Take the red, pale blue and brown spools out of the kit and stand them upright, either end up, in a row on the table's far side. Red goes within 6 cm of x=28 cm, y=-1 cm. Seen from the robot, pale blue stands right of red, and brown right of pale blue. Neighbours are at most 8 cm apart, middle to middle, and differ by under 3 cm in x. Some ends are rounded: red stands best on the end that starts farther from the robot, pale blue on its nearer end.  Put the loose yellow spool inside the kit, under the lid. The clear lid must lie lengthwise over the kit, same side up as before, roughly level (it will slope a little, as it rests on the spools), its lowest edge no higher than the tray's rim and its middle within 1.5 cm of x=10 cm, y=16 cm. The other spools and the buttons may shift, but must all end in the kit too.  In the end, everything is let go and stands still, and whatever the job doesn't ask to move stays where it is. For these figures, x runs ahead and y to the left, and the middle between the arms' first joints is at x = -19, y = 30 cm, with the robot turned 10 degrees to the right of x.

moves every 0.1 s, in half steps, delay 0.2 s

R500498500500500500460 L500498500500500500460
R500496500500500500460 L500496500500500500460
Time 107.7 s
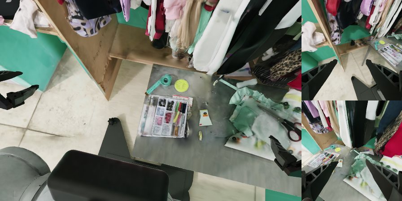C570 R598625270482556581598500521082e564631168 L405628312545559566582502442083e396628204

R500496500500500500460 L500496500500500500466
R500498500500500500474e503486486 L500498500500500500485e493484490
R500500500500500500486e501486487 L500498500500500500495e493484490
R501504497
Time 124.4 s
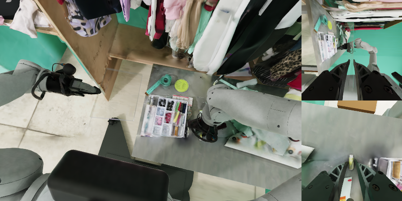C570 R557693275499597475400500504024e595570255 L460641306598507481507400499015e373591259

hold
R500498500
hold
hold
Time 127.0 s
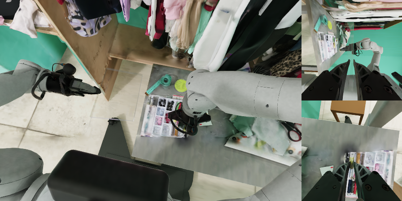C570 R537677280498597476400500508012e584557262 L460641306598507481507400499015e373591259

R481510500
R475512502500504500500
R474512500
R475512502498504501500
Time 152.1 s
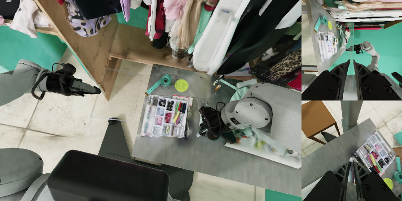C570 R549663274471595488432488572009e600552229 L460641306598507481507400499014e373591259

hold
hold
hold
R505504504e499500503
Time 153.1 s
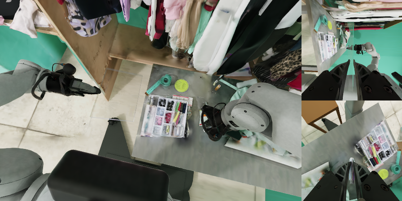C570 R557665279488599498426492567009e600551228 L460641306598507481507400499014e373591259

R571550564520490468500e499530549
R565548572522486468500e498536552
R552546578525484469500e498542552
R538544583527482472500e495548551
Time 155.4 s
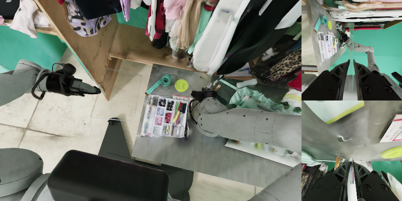C570 R570689331522567571405500530009e596582255 L460641306598507481507400499014e373591259

R505500504
R507502503
R503504501e483488521
R502506499e477486527
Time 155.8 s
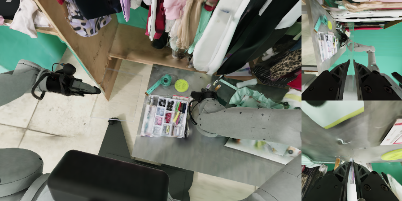C570 R570690331522567571405500530009e593580259 L460641306598507481507400499014e373591259

R502502503
R504504502
R504506499
R503508498e482492519
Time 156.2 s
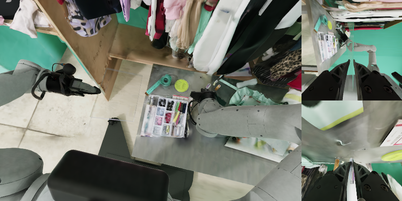C570 R569691331522567571404499530009e590578263 L460641306598507481507400499014e373591259

R502508499e477490523
R500500500500500500500
R500500500
hold
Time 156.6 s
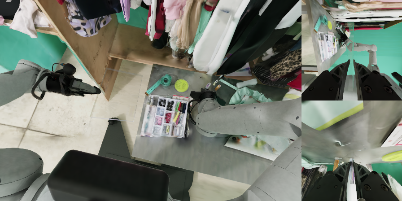C570 R569691331522567571405499530009e588577265 L460641306598507481507400499014e373591259

hold
R500500500500500500514
R500500500500500500513
R500500500500500500509
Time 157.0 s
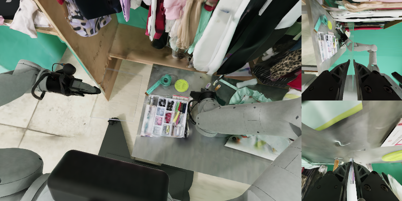C570 R569691331522567571405499530012e588577265 L460641306598507481507400499014e373591259

hold
hold
hold
hold
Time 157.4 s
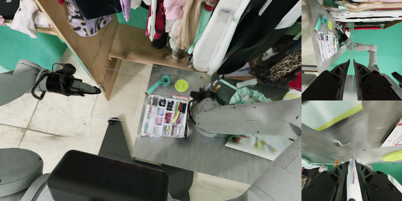C570 R569691331522567571405499530022e588577265 L460641306598507481507400499014e373591259

R501498497
R499496496
R496482486
R493468476e496466498
R467454469483500504495e496438491
R442444464468500509495
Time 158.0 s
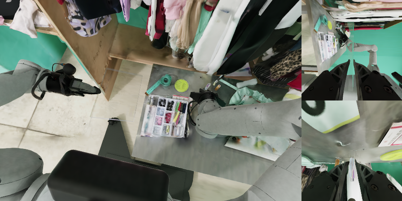C570 R569689329522567571405499530022e588574264 L460641306598507481507400499014e373591259

R426428472467498512495
R428430471466500510500
R456454488483500507500
R483478504
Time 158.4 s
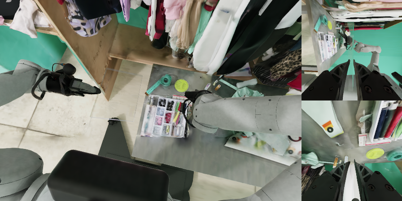C570 R558680320518583553405500532017e588562261 L460641306598507481507400499014e373591259

hold
hold
hold
hold
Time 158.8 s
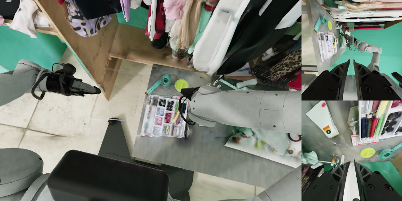C570 R554675320516585550405499532016e587559261 L460641306598507481507400499014e373591259

R476510489494498502500e490504514
R420532462482500505500e465518545
R372548433472500509500e444534568
R385540439477500508500e451534556
R444520470491500504500e476518525
R487504494
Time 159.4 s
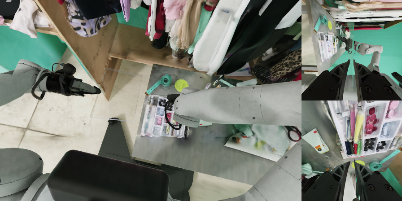C570 R538681311513592538405500532016e581561267 L460641306598507481507400499014e373591259

hold
hold
hold
hold
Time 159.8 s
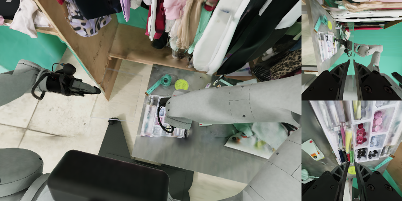C570 R534683308512593535405500532016e578563270 L460641306598507481507400499014e373591259

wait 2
R501504504
R502506506
R503512508
R501516509
R502518506e483498511
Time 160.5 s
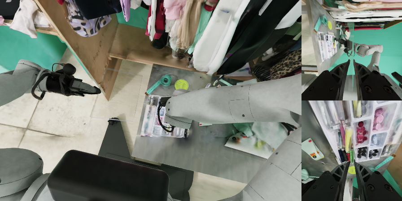C570 R534683309512593536405500532016e578564271 L460641306598507481507400499014e373591259

R501516504e482494512
R503506505
R503500508
R502500503500500500495
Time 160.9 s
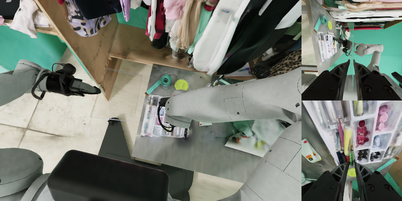C570 R534687310512593535405500532016e576564272 L460641306598507481507400499014e373591259

R502500503500500500495
R501500502500500500495
R501500502500500500495
R501500502500500500495
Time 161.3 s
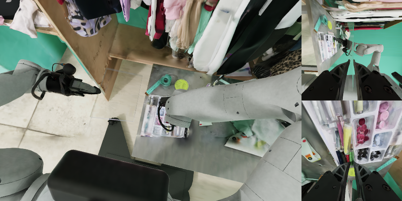C570 R534687310512593536405500532012e575564272 L460641306598507481507400499014e373591259

R501500502500500500495
R498494501500500500507
R497488502
R479476504496494501500e484472501
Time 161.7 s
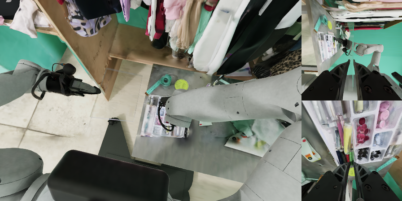C570 R534686311512593536405500532011e575564272 L460641306598507481507400499014e373591259

R464468507492488503500e478466503
R466482513495486503500
R476502511494488502500
R482514505492486503500
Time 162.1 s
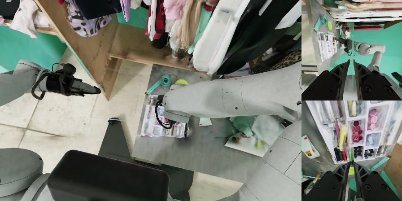C570 R530683311510594533404500527011e573560273 L460641306598507481507400499014e373591259

R483516504492486503500
R491518501496494501500
R493518500
R496518498
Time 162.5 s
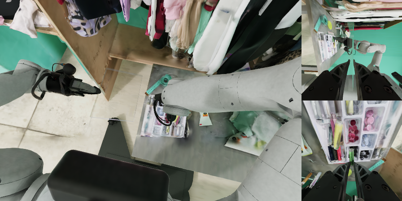C570 R527685313506596529402500519011e571560274 L460641306598507481507400499014e373591259

R498516501e484502508
R498514501e482496509
R501508502
R501502502500500500514
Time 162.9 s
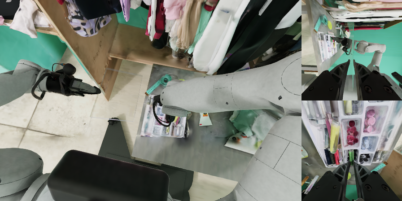C570 R527688312505596528402500519011e569562276 L460641306598507481507400499014e373591259

R498500501501500502506
hold
R496500501
hold
